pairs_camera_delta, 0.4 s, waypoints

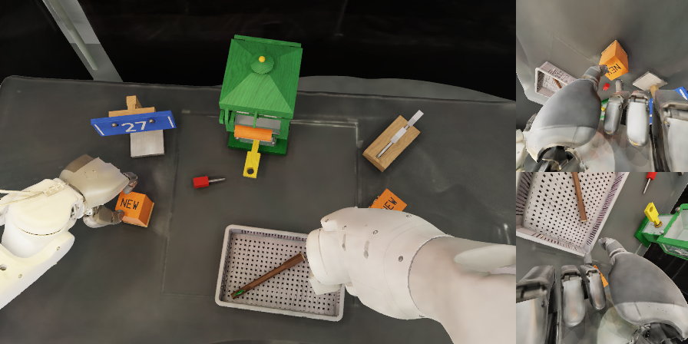R 135 129 848, -44 20 87, -87 -33 -37, 30, tips -49 -74 199, -46 -112 198, -25 -77 96, -5 -80 91, 13 -87 82. L -253 55 874, 0 31 95, 20 -93 30, 31, tips -46 75 196, -45 115 196, -25 77 98, -4 79 93, 14 85 83. Camera 950, 0 -30 -95

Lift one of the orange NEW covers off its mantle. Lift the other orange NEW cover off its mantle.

R: position x=+59 y=-38 z=+13 rotation rx=+7.1 ry=+4.2 rz=-26.0 grip=+2 thumb thumb_x=+0 thumb_y=+0 thumb_z=+0 index index_x=+0 index_y=+0 index_z=+0 | L: position x=+0 y=+0 z=+0 rotation rx=+0.1 ry=-0.1 rz=-0.1 grip=+2 thumb thumb_x=+0 thumb_y=+0 thumb_z=+0 index index_x=+0 index_y=-1 index_z=+0 ring ring_x=+0 ring_y=+0 ring_z=+0
